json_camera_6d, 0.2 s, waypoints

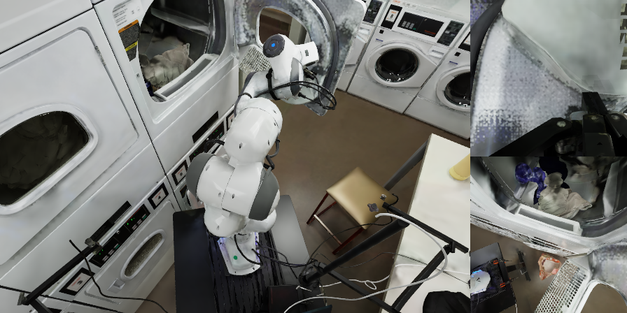R 283 -325 1030, 51 -3 86, -72 -56 41, 0. Camera 2283, 0 -57 -82
{"arm": {"position": [0.283, -0.325, 1.030], "rotation": [-0.466, 0.830, 0.307, -0.720, -0.557, 0.413], "gripper": 0.000}}

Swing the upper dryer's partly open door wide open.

{"arm": {"position": [0.328, -0.358, 1.047], "rotation": [-0.445, 0.841, 0.308, -0.731, -0.539, 0.418], "gripper": 0.000}}
